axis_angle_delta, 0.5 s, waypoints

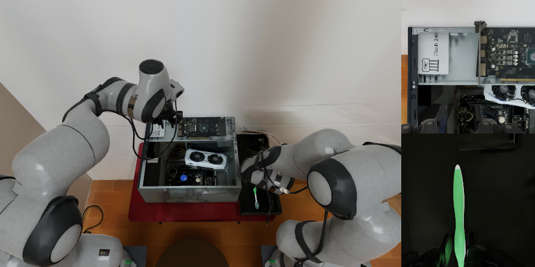R 329 -258 19, 0 18 -98, 0 -98 -18, 23. L 481 130 312, 13 0 -99, 1 -100 0, 36. Camera -108 -14 1128, 56 1 -83, 0 -100 -1

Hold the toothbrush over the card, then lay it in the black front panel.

right position: 0.0 -1.0 5.5; rotation: -0.73 -0.30 -0.62 0.1; gripper: 3.4
left position: 0.0 0.0 0.0; gripper: 3.6
